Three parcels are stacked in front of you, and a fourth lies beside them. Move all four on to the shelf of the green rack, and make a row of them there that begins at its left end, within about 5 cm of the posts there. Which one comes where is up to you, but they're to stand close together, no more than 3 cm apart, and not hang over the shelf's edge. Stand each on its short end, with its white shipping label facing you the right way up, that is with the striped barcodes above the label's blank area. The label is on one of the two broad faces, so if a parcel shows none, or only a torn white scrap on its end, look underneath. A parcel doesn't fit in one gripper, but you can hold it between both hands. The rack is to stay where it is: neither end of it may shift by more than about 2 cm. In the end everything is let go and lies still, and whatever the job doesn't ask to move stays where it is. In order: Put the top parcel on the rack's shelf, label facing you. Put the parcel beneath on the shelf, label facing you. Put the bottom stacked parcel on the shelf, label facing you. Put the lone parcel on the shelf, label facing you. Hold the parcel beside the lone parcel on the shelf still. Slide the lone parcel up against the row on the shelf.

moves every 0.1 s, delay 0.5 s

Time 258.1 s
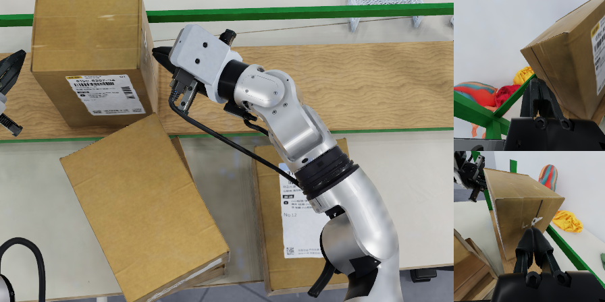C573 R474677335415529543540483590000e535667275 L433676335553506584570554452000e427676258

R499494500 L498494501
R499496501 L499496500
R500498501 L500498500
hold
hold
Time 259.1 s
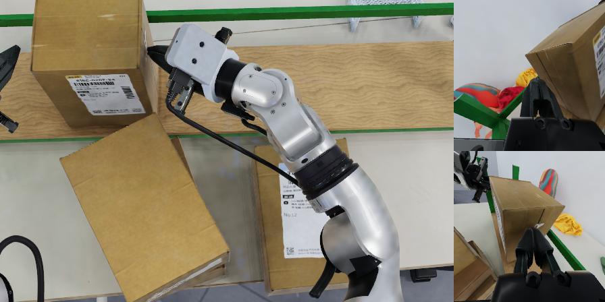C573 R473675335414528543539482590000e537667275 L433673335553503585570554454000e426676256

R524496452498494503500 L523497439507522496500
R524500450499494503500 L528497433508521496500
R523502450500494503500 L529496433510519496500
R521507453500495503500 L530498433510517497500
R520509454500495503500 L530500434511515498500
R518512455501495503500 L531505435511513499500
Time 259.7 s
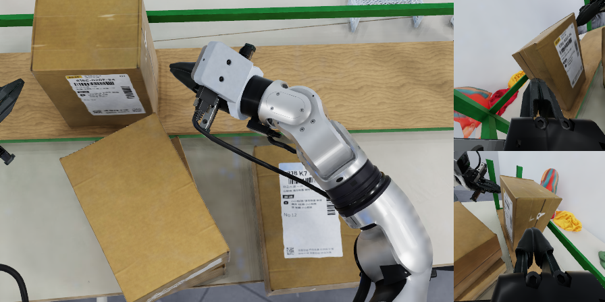C573 R483675325413528541537484591000e548670270 L436678319567502574562552442000e422679246

R518515456502495502500 L530508436511512499500
R514518457502496502500 L530514439511511501500
R511520458503496502500 L530518442511511502500
R505521463504496501500 L528520452510509504500
R501520468504497500500 L525522460509507504500
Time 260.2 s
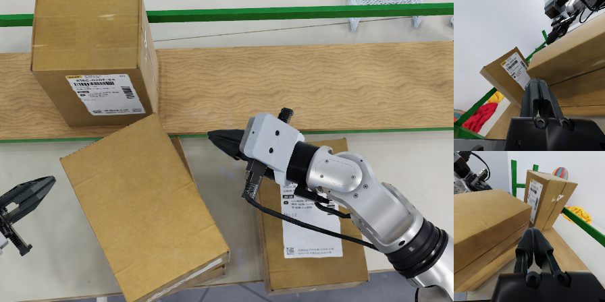C573 R494681305410527534532488594000e564675255 L447682289583492555550554433000e420683225

R499513480503498500500 L516517476504505504500
R500508490 L508511487501503502500
R500504496 L502507494498501502500
R501505497 L501506496
R501506497 L501505497
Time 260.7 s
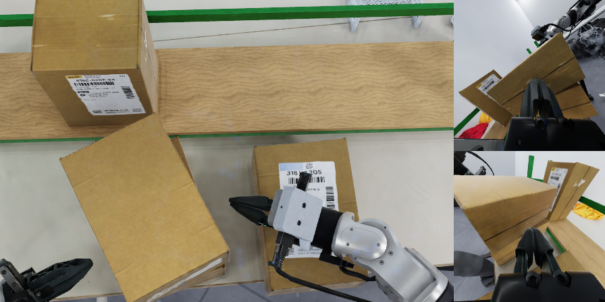C573 R499690288407524530527487595000e571678240 L459688267589485542541566437000e425687211

R501506497 L500504497
R501504498 L500503498
R500502498 L500502499
hold
hold
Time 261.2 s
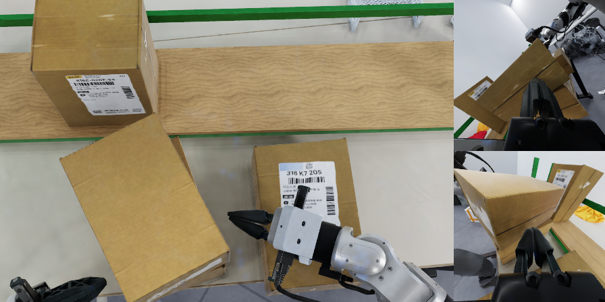C573 R499691286407523529527485595000e572679237 L461690264591486539538569438000e427689210

hold
hold
R492501496 L507502503
R484500492 L514503506
R482499489500498500500 L515502506
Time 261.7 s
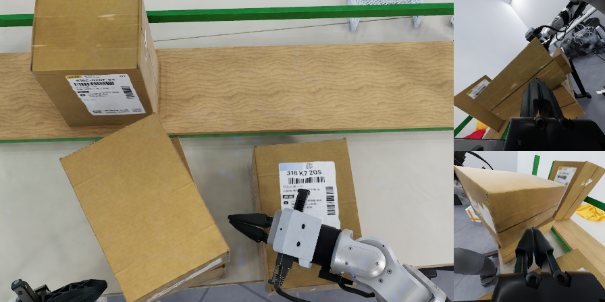C573 R499692285407523529526486595000e572679237 L461690264591486540538568437000e428689209

R486498488500497501500 L512501504
R490497489500495502500 L507500502500502500500
R490495486499493503500 L505500501
R489492484499491504500 L504497501
R487488481499490505500 L504495500
R486480481499489506500 L503488501503501499500
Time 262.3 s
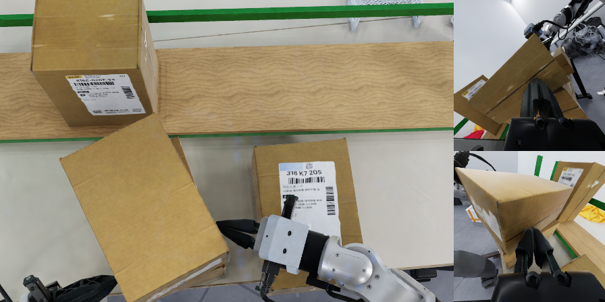C573 R494692283408524530527485595000e571680238 L465691266590487541538568437000e429691209

R485473480500489508500 L503482501506501498500
R485462481501489509500 L503472502509500497500
R485455481501489510500 L503466502510500497500
R483442485502489510500 L500452507513498496500
R482435489501490511500 L498442512516497495500
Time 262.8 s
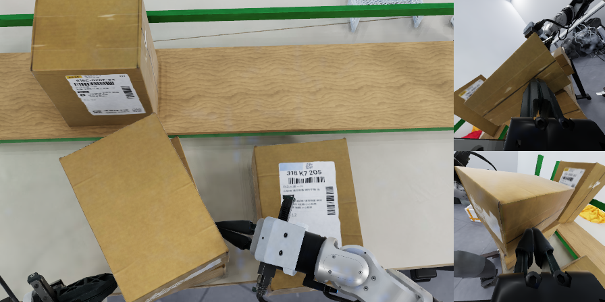C573 R494691283408525529526485595000e571679239 L465691266590487541539566436000e429691209

R481432496502490511500 L495436522518496494500
R482437501501490511500 L494437529519496494500
R500453506499490508500 L512449535518493498500
R518467508498491506500 L530462536515491502500
R535479507499493505500 L551481534510488510500
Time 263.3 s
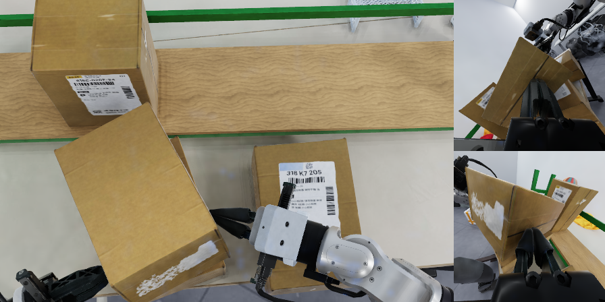C573 R492675286407519531528481594000e571675245 L464678269588479543543572446000e427689211

R542478507502497506500 L560494530506487514500
R544477510506499506500e511491480 L564502530504486517500
R542475513508500505500 L562504531503485517500
R532475521508500506500 L552507540500485516500
R523476528508500505500 L543511546498485516500
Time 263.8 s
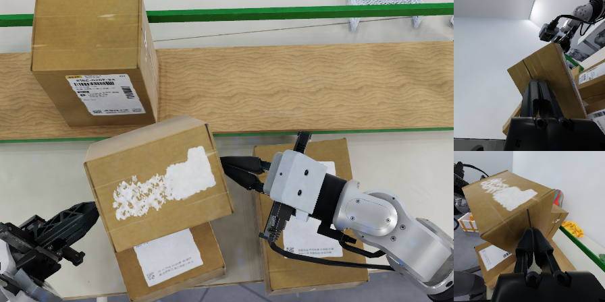C573 R499662297408517534532485593000e571667250 L469656284579463549554579472000e425690227

R505477536508499505500 L529512555496485516500
R492482540506498504500 L520514559495486517500
R482488542505497504500 L516515558496488517500
R479494542503497503500 L519512552498491516500
R481506532503497502500 L518515537499494513500
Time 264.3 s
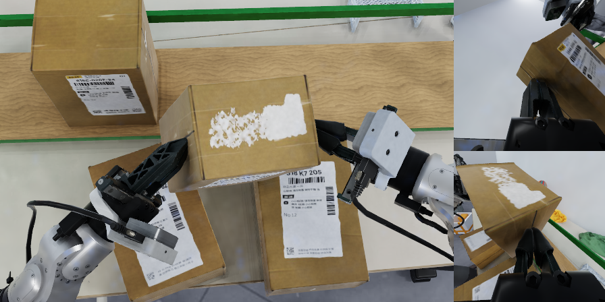C573 R522661310414517549547486587000e573665247 L491653302569473567543590491000e430689249

R484514522503497501500 L517516523501496510500
R487515511503496501500 L514513511504500505500
R488510509504496502500 L511504508506501501500
R487500502505495502500 L511492502508504499500
R488493499505495502500 L513484498507505498500
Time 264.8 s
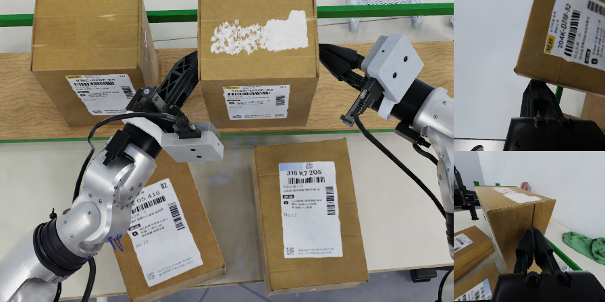C573 R523662333420515559557485581000e565666259 L491662330549496587524597491000e439684264

R488488496504494501500 L514480496507506499500
R487488496504494502500 L513480495507505499500
R487488496503495502500 L513480495507505499500
R487487496504495502500 L513480495506505499500
R488488496503495502500 L513481495506505499500
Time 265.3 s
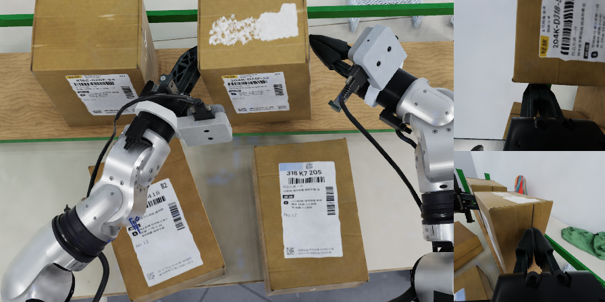C573 R523671337422515560558485580000e560669263 L491673335545502589519597488000e442685265

R488488496503495502500 L513481495506505499500
R488488496503495502500 L513481495506505498500
R488488496503495502500 L513481495506505498500
R488488496503495502500 L513481495506505499500
R488488496503495502500 L512481495506505499500
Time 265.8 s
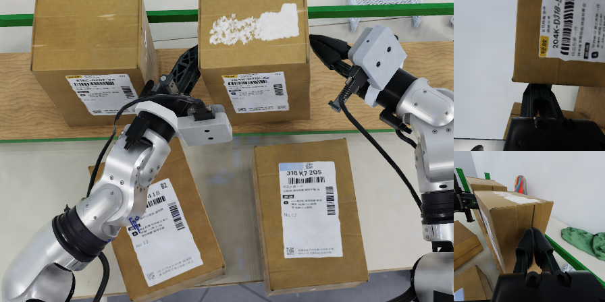C573 R523671338422515560558485580000e560669263 L491673335545502589519598489000e442685265

R488488496503495502500 L512481495506505499500
R488488496503495502500 L513481495506505499500
R488488496503495502500 L513482495506505499500
R488488496503495502500 L512482495506505499500
R500500500500500500500 L500500500500500500500
hold
R499498500 L501498500
R497498500 L501497500
R497497499 L501497500
R493499497501497501500 L506495498502502501500
R490500496501495501500 L511492495503504502500
R486500495501494502500 L515490495504506503500
R483499495501492502500 L519487494505508503500
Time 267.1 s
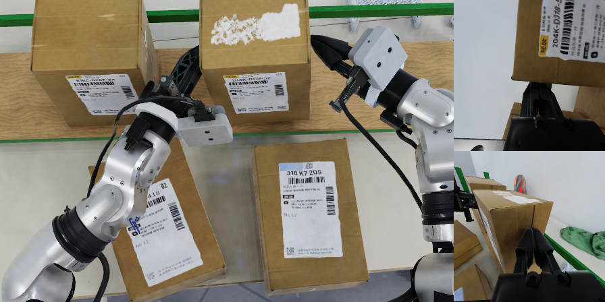C573 R524671338422516561559485579000e560669263 L491673335545501589519598489000e442685265

R482500499502492502500 L517488497506508501500
R481500502503492501500 L515490500507507499500
R484504501501494500500 L511495500505505499500
R489509498498496499500 L508500499502504500500
R493507497498498499500 L502499500501501500500
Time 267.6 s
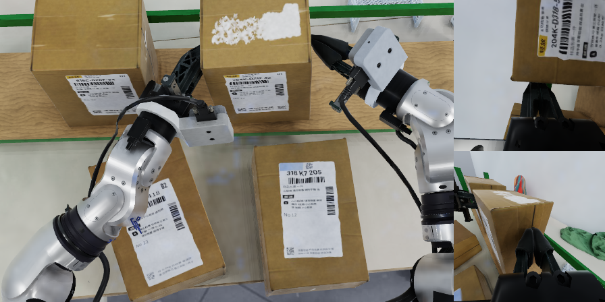C573 R524671338422515561559484579000e560670264 L492673335545503589516598489000e442684265

R497506499497499499500 L496498502500498500500
R501510499497499499500 L490497495499498498500
R507514499496499499500 L484496487498499496500
R508524499495500499500 L482494472496502491500
R509532500494502498500 L478491462494502487500
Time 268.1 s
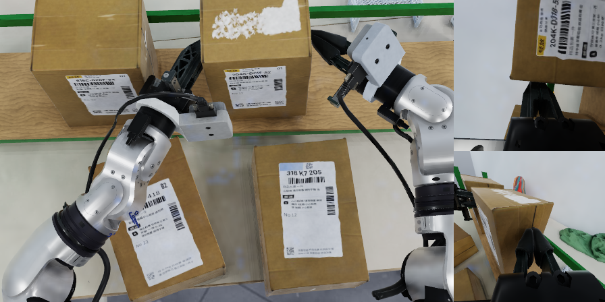C573 R524672340422513561559483579000e558670265 L492673337546500589516598492000e442684265

R505546499492504497500 L476490452492503484500
R503554499491506496500 L473489447491503482500
R498552500491506496500 L473490456492503484500
R492546501492506496500 L476490465494502487500
R487531500494504497500 L480493477496501491500
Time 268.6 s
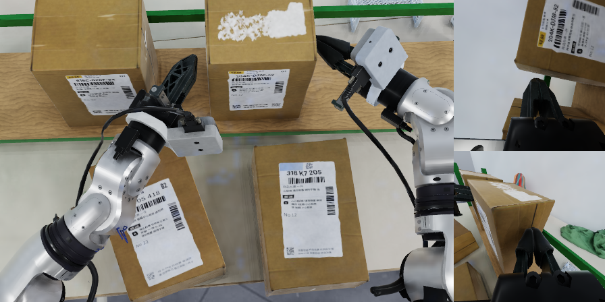C573 R525679340422517560559486580000e557672265 L487673328549502587522596486000e437687259

R483519498496502498500 L483496483496501493500
R476508498498499499500 L486498490497500496500
R469504497499497499500 L488499493497500497500
R463503496 L490501496
R460501497 L491502497497499499500
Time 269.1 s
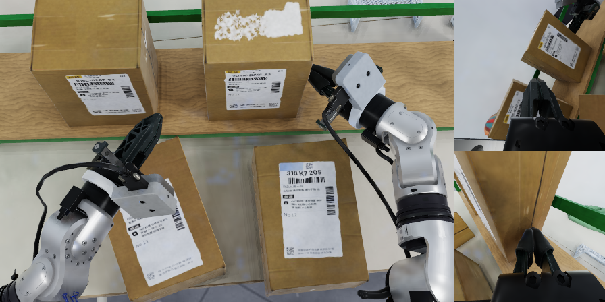C573 R523698339428526564564493576000e555677264 L477671310553502585542586472000e428690244

R459500498 L492503498497499499500
R460500498 L493504498497499499500
R462499498500499500500 L493504499
R460498496 L495504500
R456498494500496500500 L495504500
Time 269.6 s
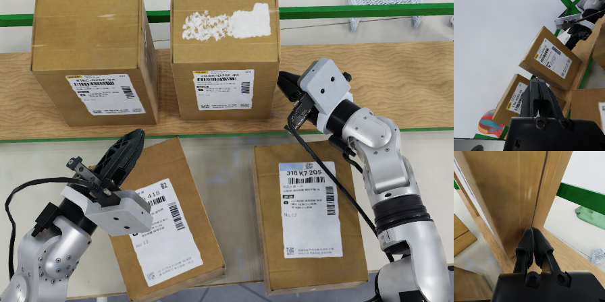C573 R511700338427528563563493577000e552680264 L473670306555501584546583469000e426691238

R455497494500496500500 L496504500497499500500
R461497495500497500500 L496505500497499500500
R467497496 L496505501
R471498497 L496505501
R473498499 L496505501
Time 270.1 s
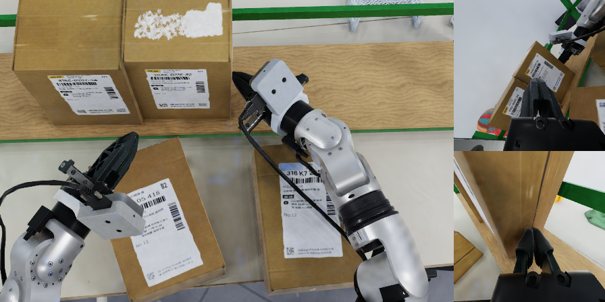C573 R496700338428528563564494576000e546682266 L472670305555501584547582468000e425691236

R473498497 L496505501
R474498497 L496504502
R488499499 L497502502
R499500501501500498500 L498502501
R513500496
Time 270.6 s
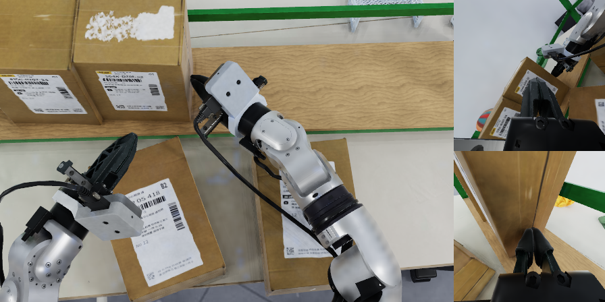C573 R484700338427528562564494577000e539682268 L472670305555502584547582467000e425691236

R522501491500502498500
R518501492e516509491
R506498496e505506495
R501496502
R503498503
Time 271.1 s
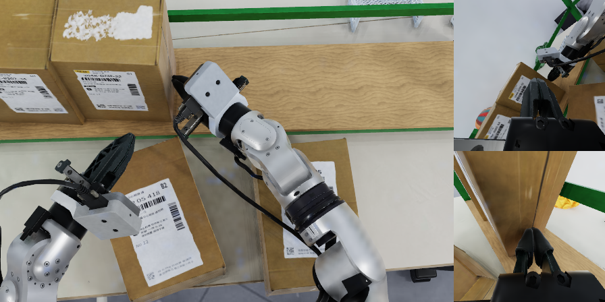C573 R480700337426528562563494578000e536682269 L471671305554504584548581466000e425690236

R503499502
R502499502
R502499502
R502500502
hold
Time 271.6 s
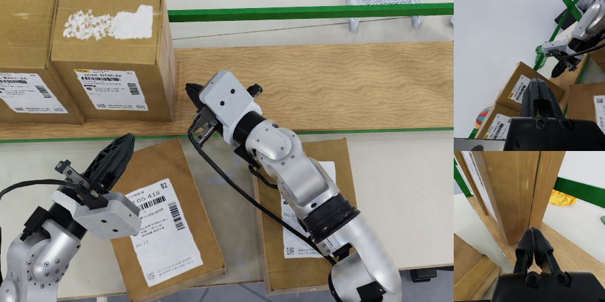C573 R484700334427529562563494577000e540684266 L471671305554503584548581466000e425690236

hold
hold
hold
R504498494497492493500 L494509496494502499500
R507496488494484487500 L487518492488504498500
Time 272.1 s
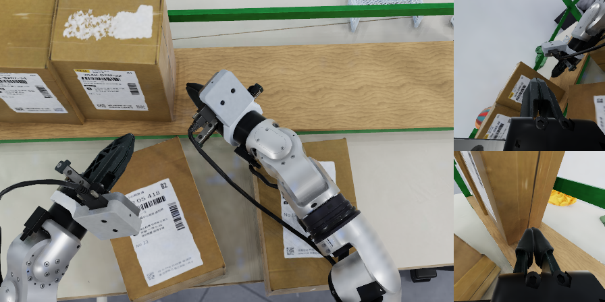C573 R484700335427530562563493577000e541683267 L471671305554503584548581466000e425690235

R509500482491479481500 L482524489485505498500
R505505477489477481500 L481523488485505498500
R506510475489477480500 L480524488486505498500
R509513476490478480500 L479525487486505498500
R509517475492478479500 L477528487486504498500
R509519475493478479500 L477530487486503498500
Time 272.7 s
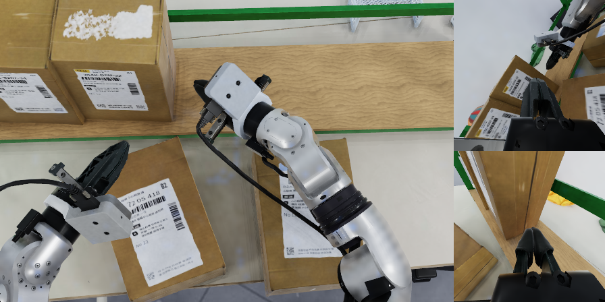C573 R487698333424541551551488585000e543678269 L467677303556513582547576456000e424690231

R507522474495478478500 L478533487486503498500
R507525473496478478500 L479536487486502498500
R504531470496478478500 L482543487486502498500
R502535469497478478500 L485548487486501498500
R500535473498482481500 L495550488488501498500
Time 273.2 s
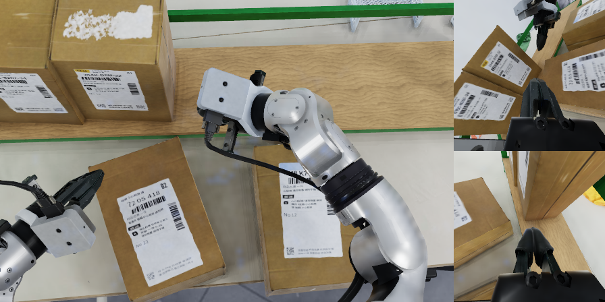C573 R489701322428567517514490598000e543669273 L457690298561530573545563437000e423688223

R499533477499485484500 L502549490490500498500
R500521486499491490500 L505532493494500498500
R501511494499496495500 L504515497
R503504500 L502503498
R502502501 L502501499
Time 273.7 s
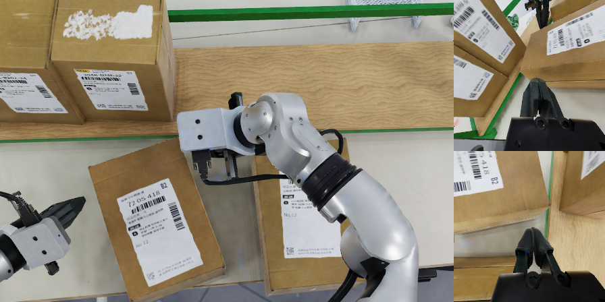C573 R489712310450586494479495598000e539667274 L449707293563542565546548425000e424689220

R502501500 L502500499
L502500499
hold
hold
hold
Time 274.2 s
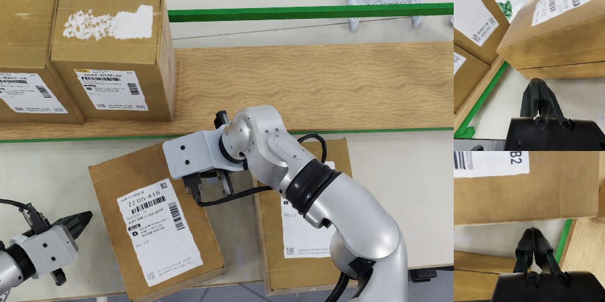C573 R489717306457590489471497596000e536668275 L450715292563545563546544423000e426691220

R495501498500500502500 L510501504
R489503496500500504500 L518503508500501499500
R485502494499498505500 L518502507501502500500
R483500493499498505500 L514501504
R484497493499497505500 L510498501501503500500
R483495491499496506500 L511495500502504498500
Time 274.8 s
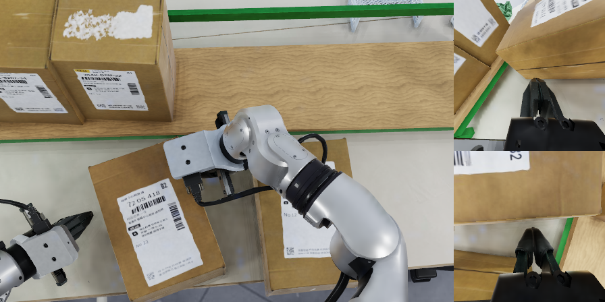C573 R489717306458590489471498596000e536668274 L451715292564544563546543423000e426692220

R483486490499496509500 L511486498505506497500
R481477489498497513500 L511477498508508497500
R480467487498499517500 L511466498511509496500
R479461488498500519500 L511460499514510496500
R481449486499503523500 L510448499517511494500
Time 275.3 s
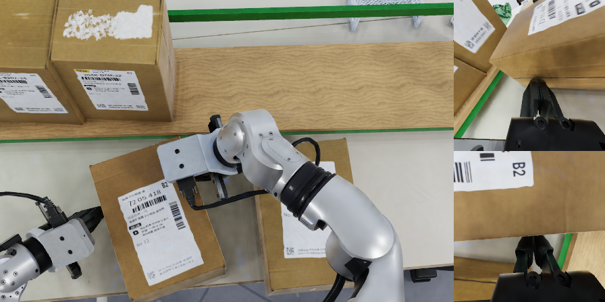C573 R487718305456589489471498596000e536669274 L455716294564544563546544423000e427693221

R481438485499506527500 L507439498519512494500
R481427481501507531500 L507430495521513493500
R480421478503507533500 L507427494522512493500
R482418474506507533500 L508426492522512492500
R483416471508506533500 L509426490522513492500
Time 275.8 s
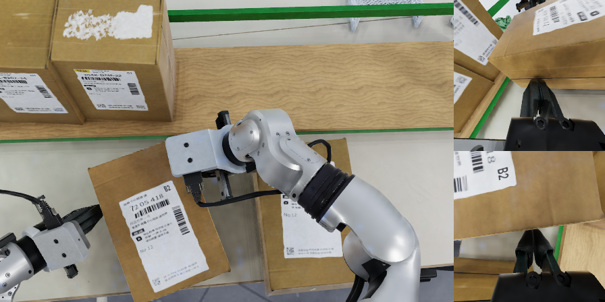C573 R487709305443582493480494598000e543668273 L456707293570536562542550424000e425691221

R487416466510506533500e508515491 L512426488523513492500
R491418462512505533500e501518494 L515428487522513493500
R509429470512504527500 L532439492521509495500
R525439477511503522500 L547449499519506498500
R538459489507501514500 L560467508516499502500
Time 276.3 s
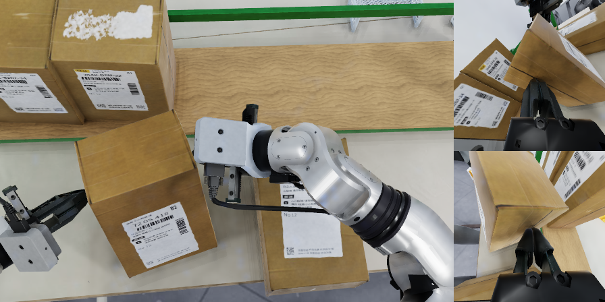C573 R487683304419556518511484598000e555668268 L456680292580514559538564433000e422687224

R543473496504499509500 L565483513513494507500
R544482502503497506500 L567496518510490509500
R544484507504497506500 L567503521509489510500
R540485514505497505500 L564510527507489511500
R537485519506497505500 L561517531504489512500
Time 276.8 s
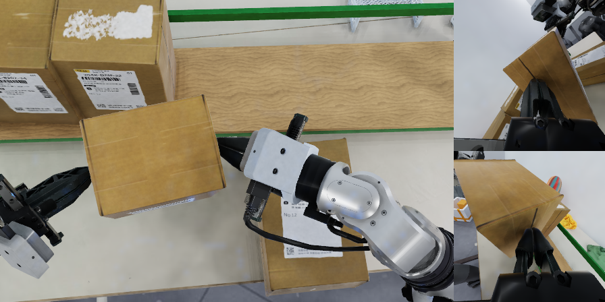C573 R499660302415528545540477589000e562672260 L467655292583490555540578453000e421683234

R520485531506497505500 L547521543502489513500
R503487539506496504500 L534521553502489515500
R486490545505494503500 L521518559504489515500
R479496546503493503500 L520511556506492514500
R479512536500495502500 L519509539508496510500
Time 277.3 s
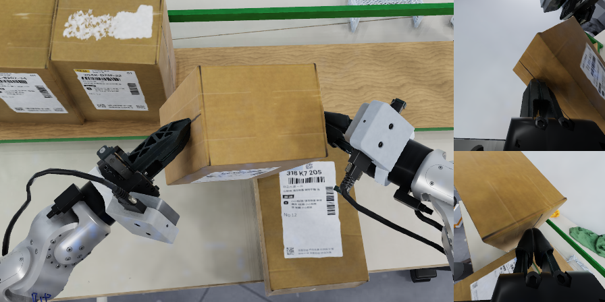C573 R525659311421527555552482583000e569670253 L494649304571485569540589478000e426676255

R485527526498497500500 L518504525511498506500
R489533511498497499500 L513503510511500502500
R492528504501497500500 L509501503511501500500
R491514498502496500500 L511492497509504498500
R490502498503496501500 L513483496508505498500
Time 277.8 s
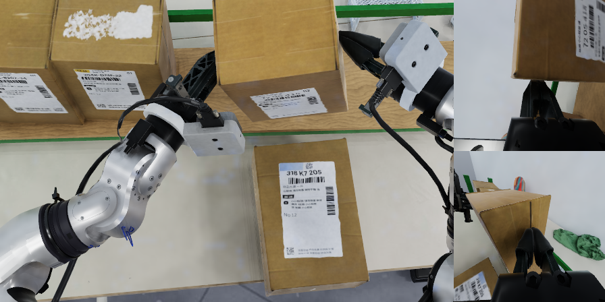C573 R529656334425520563560480578000e563666262 L498663332552503586524595482000e439674269

R489494497503496501500 L514477495508505498500
R489493497503495501500 L515477494508505498500
R489493496503495501500 L515477495508505498500
R489494496503495501500 L514477495508505497500
R489495496503495501500 L513480495507505498500
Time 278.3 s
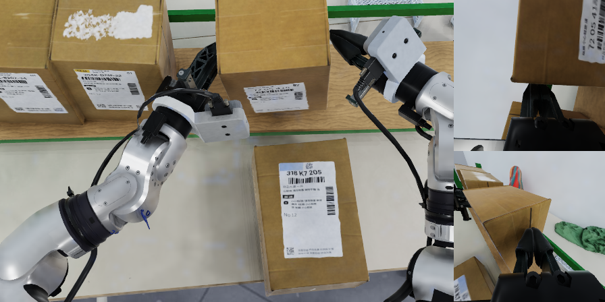C573 R529669338427524564561482577000e559669264 L497672336547503588520597486000e442677270

R490495496502495501500 L513481495506505498500
R490495496502495501500 L513482495505505498500
R490496496501496501500 L513482494505505498500
R490496496502496501500 L512482495505505498500
R489495496502496501500 L512482495505505498500
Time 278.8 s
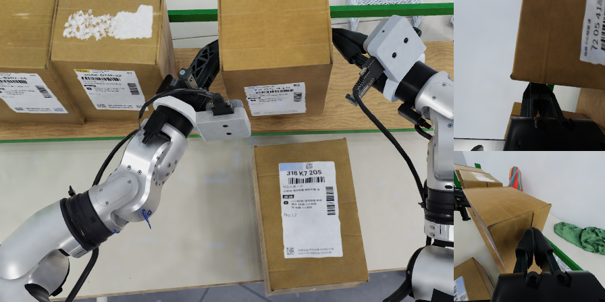C573 R529668338427523564561481577000e559669264 L497671336547501588521597488000e442677270

R489495496502495501500 L512482495505505498500
R490495496502495501500 L512482495505505498500
R490496495502495501500 L513482494505505498500
R489495495502495501500 L512482495505505498500
R489495496502495501500 L512482495505505498500
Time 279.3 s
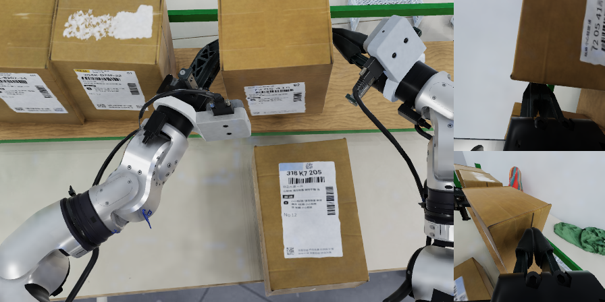C573 R529668338427523564561481577000e559669264 L497671336547501588521597488000e443677270

R490495496502495501500 L512482495505505498500
R500500500500500500500 L500500500500500500500
hold
L501497500
R498499499 L503491500
R497498499 L503491500
R497498499 L502491500
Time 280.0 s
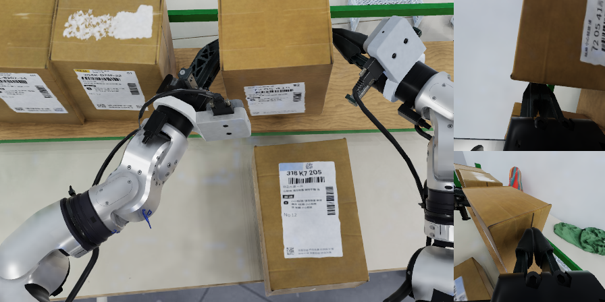C573 R529668338427523564561481577000e559669264 L497671336547501588520597488000e442677270

R498499499 L502491500
R498499499 L502492500
R498499499 L502493500
R498499499 L502494500
L502496499
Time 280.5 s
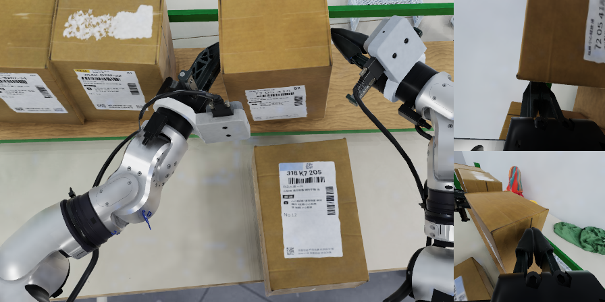C573 R530668338427523564562481577000e559669264 L497673336547502588520597487000e442677269

L502497499
L502498499
L502499499
L502499499
L502499499
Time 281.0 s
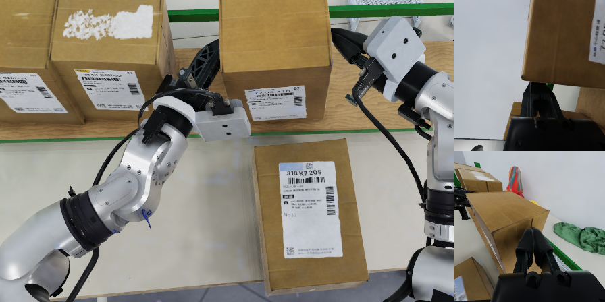C573 R529668338427523564561481577000e559670264 L497671336546501589520597488000e443677270

R495504502500498501500 L507499500501502501500
R491508505501496501500 L511498502502504502500
R494510506500497500500 L508498504502502502500
R497508505500499498500 L504499503502501502500
R504505503 L497499500501500500500
R509503503499501499500 L489499498500499500500
R512514502497502500500 L486498483497500493500
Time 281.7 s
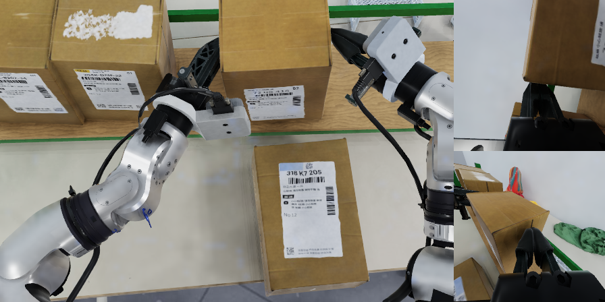C573 R529669339427521564562482577000e559670264 L497671337546501589520597489000e443677270

R513524502495504500500 L484500469494500487500
R512543501492506501500 L477503456490500481500
R513557501489508502500 L472504450488500478500
R511563501489510503500 L465506456487499479500
R509562501489510502500 L467506462488500482500
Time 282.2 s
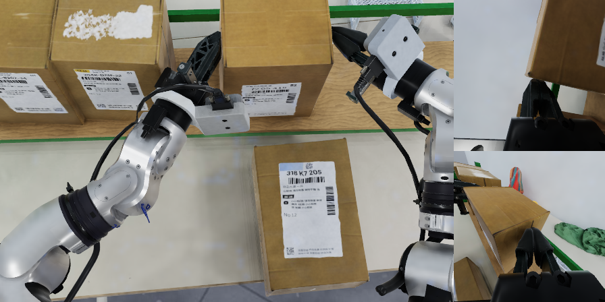C573 R530671340425521563560481578000e557671265 L497668335548497588520598493000e441677268

R503550501490509501500 L471507474490500487500
R496539500491507500500 L476509481491500491500
R488526498493504498500 L480511489492499495500
R482518497494500497500 L482514492492499497500
R475512497496498496500 L485515496492498498500
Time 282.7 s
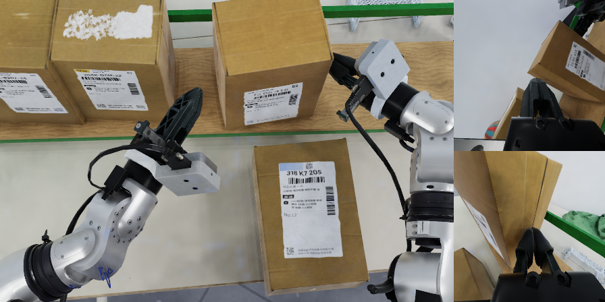C573 R529691339426523563564494577000e555677264 L488666314552491585550584478000e431684257

R472511497496498496500 L486517498492498499500
R467510497496498496500 L488517500492498500500
R467510498496499496500 L488519500492499501500
R467509497497497496500 L489519500491499502500
R465506495498495497500 L489520501491499502500
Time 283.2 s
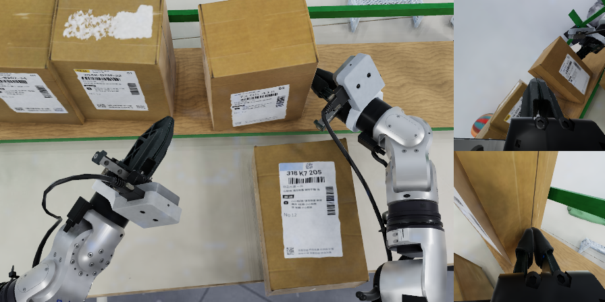C573 R522698339428525565566499575000e552681263 L482664307553487584560576474000e426686246

R467505493498493498500 L490520503491498502500
R473505494498495498500 L491520503492498502500
R493507498498499497500 L492521504491497503500
R509508503498503495500 L493522505491497504500
R520509497498504495500 L493522505491497504500
